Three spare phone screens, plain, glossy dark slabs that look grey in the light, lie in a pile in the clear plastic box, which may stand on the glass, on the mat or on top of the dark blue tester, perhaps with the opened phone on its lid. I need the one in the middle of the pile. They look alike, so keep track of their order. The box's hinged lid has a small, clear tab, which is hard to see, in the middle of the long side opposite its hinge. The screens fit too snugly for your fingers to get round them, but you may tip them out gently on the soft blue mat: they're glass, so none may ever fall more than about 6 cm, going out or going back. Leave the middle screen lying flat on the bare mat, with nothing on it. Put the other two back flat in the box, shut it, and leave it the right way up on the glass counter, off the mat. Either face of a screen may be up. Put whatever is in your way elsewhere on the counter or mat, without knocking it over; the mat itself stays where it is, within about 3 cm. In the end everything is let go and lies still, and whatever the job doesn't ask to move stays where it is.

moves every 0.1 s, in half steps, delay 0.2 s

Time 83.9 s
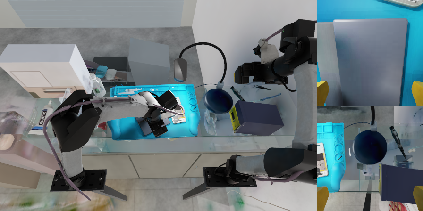C558 R585618351497588547600501503094 L498685340506596526546521414090

L496510502
L496506502
L496506504
L496506504
L496504502
L496504502
L496504504
L496504504
L496504504
L496504502
L496504502
L498504502
L498504502
L496504502
L498504504
L498502504
L498502502
L498502502
L498502504
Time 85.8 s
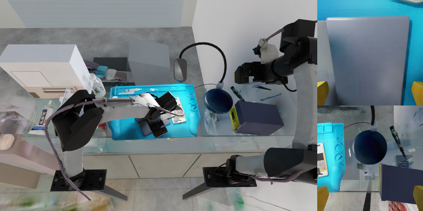C558 R585618351497588547600501503094 L498687340505596526546521414090

L498502504
L498502502
hold
L498502504
L498502504
L498504504
L498506502
L498506502
L496506502
L496506502498498502467
L496504502498498500467
L498504502500498500484
L498504502500500500487
L498504502498500500487
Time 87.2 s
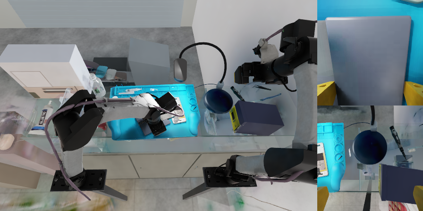C558 R585618351497588547600501503094 L498688340505596526546521414072

L496504502498498500487
L498482502
L498462502
L496436506498500500490
L499412516500502494490
L490408539501508486490
L474406561499512480490
L471418556497514482490
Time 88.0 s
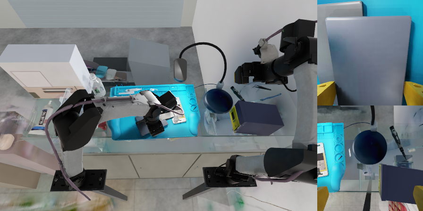C558 R585618351497588547600501503094 L495685338499598522544520412072

L469440554495520482490
L467456552491526479490
L465462550491524479490
L461468554491526481490
L465474554491528481490
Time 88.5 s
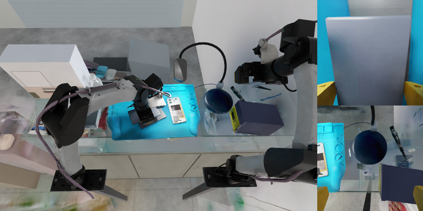C558 R585618351497588547600501503094 L484679350504599516539513409072

L469482552491528481490
L467500550489526485490
L470514542489524487490
L476514539491520487490
L488514531495516488490
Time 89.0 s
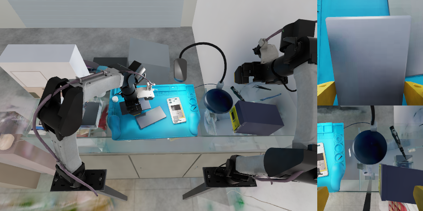C558 R585618351497588547600501503094 L473680360510599508528505404072

L501512526497512488490
L509510521499508488490
L513506521501504488490
L513502519503502488490
L511504517501500490490
